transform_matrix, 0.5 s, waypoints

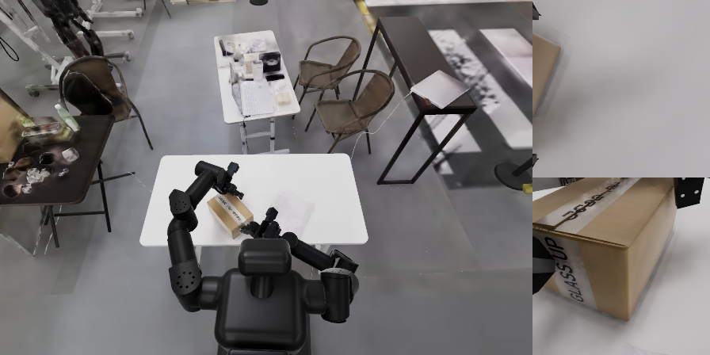R 376 120 75, 31 67 -68, -29 -62 -73, 0. L 580 191 66, 14 -21 -97, -40 -90 14, 107. Camera -178 -25 1359, 56 3 -83, 4 -100 -1
right matrix: 0.908 -0.286 0.307 0.376 -0.420 -0.615 0.667 0.120 -0.002 -0.734 -0.679 0.075; gripper: 0.000
left matrix: 0.904 -0.404 0.140 0.580 -0.371 -0.904 -0.213 0.191 0.213 0.141 -0.967 0.066; gripper: 0.107

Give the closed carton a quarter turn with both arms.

right matrix: 0.907 -0.293 0.301 0.353 -0.420 -0.637 0.646 0.179 0.003 -0.713 -0.701 0.075
left matrix: 0.708 -0.705 0.048 0.567 -0.677 -0.696 -0.239 0.174 0.202 0.136 -0.970 0.066
